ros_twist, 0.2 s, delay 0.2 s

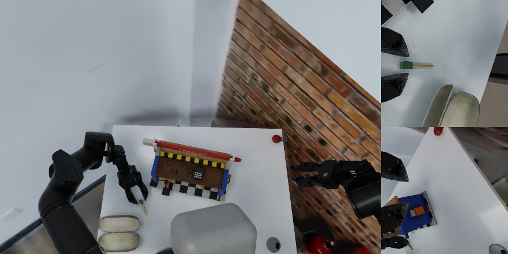R 352 -353 228, 21 55 -81, -84 52 13, 37. L 283 239 16, -55 -29 -78, -47 88 1, 29. Camera 75 47 1248, 41 -1 -91, 1 -100 2

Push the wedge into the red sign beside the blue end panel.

right_twist: {linear: {x: 0.000, y: 0.000, z: 0.000}, angular: {x: 0.00, y: 0.00, z: 0.00}}
right_gripper: {position: 0.037}
left_twist: {linear: {x: 0.000, y: 0.000, z: 0.000}, angular: {x: 0.00, y: 0.00, z: 0.00}}
left_gripper: {position: 0.000}
